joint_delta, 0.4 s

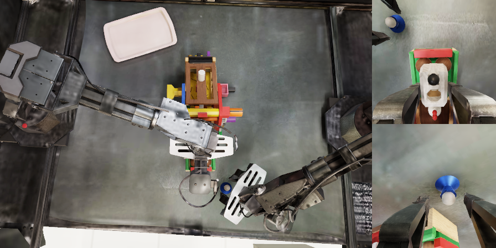R joints 34 20 17 -19 48 -105, -189 -88 32, 12 23 -97, -86 51 1, 40. L joints -12 29 -10 1 70 72, -95 -5 75, 1 -1 -100, -5 100 -1, 38. Camera -225 26 863, 25 2 -97, 5 -100 0

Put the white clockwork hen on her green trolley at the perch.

R500500500500500500499 L504496500497498499499
